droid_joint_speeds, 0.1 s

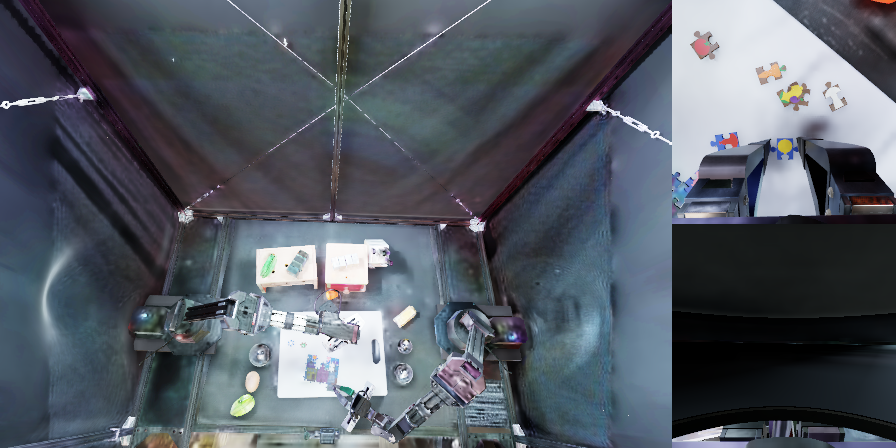R joints 47 40 16 -86 69 143, -189 -23 20, 53 78 -34, -83 56 -1, 0. L joints -4 43 -23 6 77 -138, -25 -34 20, 12 11 -99, 65 -76 -1, 21. Camera -205 19 1252, 44 -2 -90, 2 -100 4

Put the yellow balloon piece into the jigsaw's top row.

[0.00, 0.00, 0.00, 0.00, 0.00, 0.00, 1.00, 0.01, 0.00, 0.00, -0.04, 0.01, 0.00, 0.91]
